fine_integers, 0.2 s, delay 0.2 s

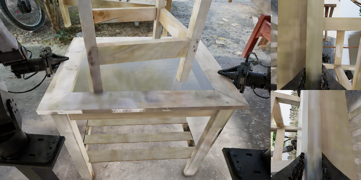R 369 -306 -8, 52 82 -24, -1 -28 -96, 26. L 414 346 -9, 50 -86 -10, 3 -9 100, 20. Camera -185 12 388, 74 4 -67, 7 -100 2
36939,-30642,-791,-18031,3869,-5057,2558,41374,34574,-940,16298,4209,4154,2026

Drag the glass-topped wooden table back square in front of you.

32069,-29765,143,-16384,4571,-4246,872,41425,33778,-824,16403,4365,3827,796
